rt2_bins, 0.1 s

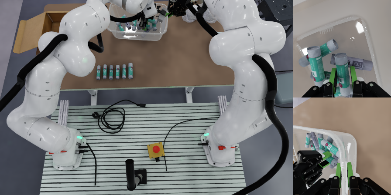R 664 -160 97, 6 64 -77, -7 -77 -64, 15. L 634 -29 44, 5 -2 -100, -95 32 -5, 31. Camera -163 -17 1006, 34 -1 -94, -3 -100 0

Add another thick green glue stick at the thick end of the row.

0 128 128 128 128 128 128 255 128 128 128 128 128 128 255
